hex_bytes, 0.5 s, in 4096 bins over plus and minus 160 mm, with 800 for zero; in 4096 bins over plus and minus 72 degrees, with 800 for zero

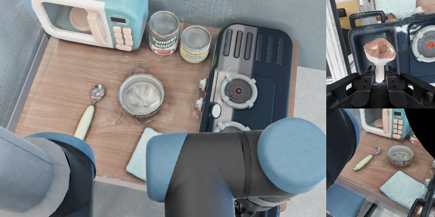R 139 660 99, 0 100 -1, 33 0 94, 14. Camera 758, 0 93 37, 100 0 0

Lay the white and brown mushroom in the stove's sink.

80B8059357FF81180CFFB
